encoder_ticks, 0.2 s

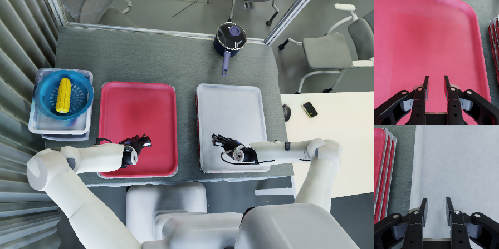R joints -80 -35 133 -106 -57 24 -30, 399 -157 105, 58 27 -77, -2 -94 -34, 29. L joints -79 41 -131 -106 53 21 25, 401 186 103, 57 -29 -77, -1 -94 34, 29. Camera 151 201 1140, 28 -20 -94, -5 -98 19
1134,1646,3558,837,1395,2323,1701,29,1153,2512,559,842,2652,2287,2335,29

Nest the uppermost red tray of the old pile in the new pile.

1151,1705,3523,841,1348,2361,1669,30,1138,2566,527,857,2607,2242,2297,30
